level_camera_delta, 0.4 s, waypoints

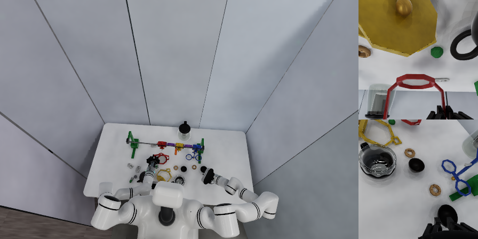R 217 1344 419, -30 82 48, 47 -31 82, 15. L -141 1306 528, 6 50 87, -100 1 7, 4. Camera 1409, 2 84 54, 100 -3 0

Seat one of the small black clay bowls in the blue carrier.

R500500500500500500499 L501499504501501501496
